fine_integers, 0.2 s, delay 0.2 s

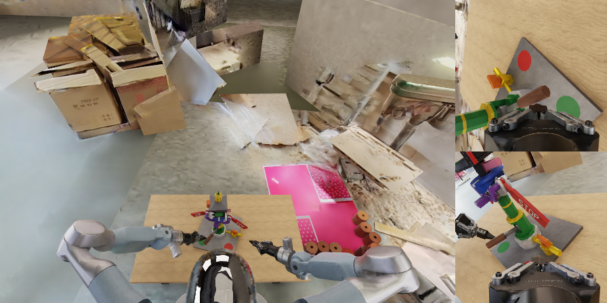R 394 -151 488, 52 67 -53, 52 -74 -42, 0. L 435 88 429, 28 -65 -71, -26 66 -71, 0. Camera -59 1 1676, 68 -3 -74, -1 -100 2
39437,-15138,48760,-22631,-4346,-9611,0,43482,8789,42941,-5211,27097,-11215,0

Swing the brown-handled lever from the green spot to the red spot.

39431,-15122,48754,-22636,-4327,-9606,0,40653,4975,42921,-5238,27220,-11256,0
